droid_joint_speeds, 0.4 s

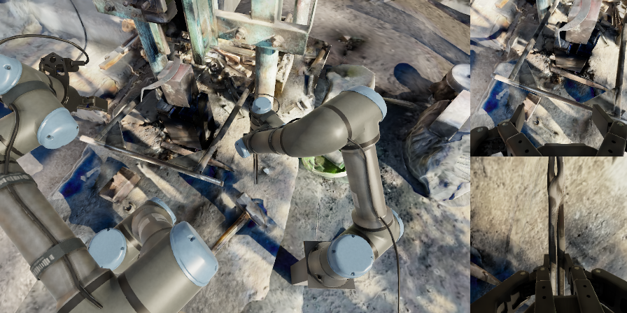R joints -54 -130 -105 -34 91 36, 558 -108 125, 0 2 -100, 0 -100 -2, 21. L joints -45 -54 -112 -85 70 41, 372 421 622, 45 -2 -89, 0 -100 2, 88. Camera -128 -26 1249, 48 1 -88, 2 -100 0

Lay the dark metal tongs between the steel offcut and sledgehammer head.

[0.10, -0.03, -0.16, 0.19, 0.01, -0.20, 1.00, 0.00, 0.00, 0.00, 0.00, 0.00, 0.00, 0.00]
